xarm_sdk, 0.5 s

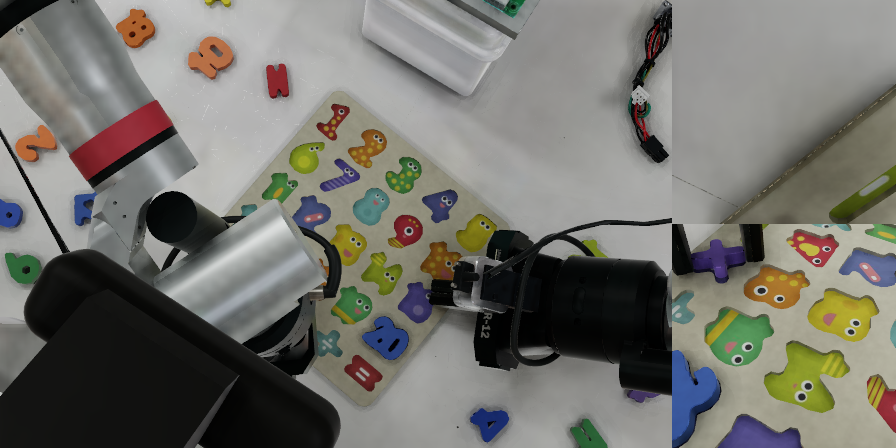R 272 -92 20, -31 76 -56, 92 38 0, 0. L 178 25 20, 8 -11 -99, 79 61 0, 32. Camera 148 -45 826, 15 10 -98, 54 -84 0
right.set_servo_cartesian([272.1, -91.9, 19.9, 179.6, -55.7, 112.7])
right.set_gripper_position(0)
left.set_servo_cartesian([178.1, 24.7, 20.1, -179.9, 7.5, 127.4])
left.set_gripper_position(317)

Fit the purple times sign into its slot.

right.set_servo_cartesian([272.1, -93.6, 17.0, 179.8, -55.2, 112.4])
left.set_servo_cartesian([178.6, 23.3, 19.3, -179.9, 3.0, 127.7])
left.set_gripper_position(213)
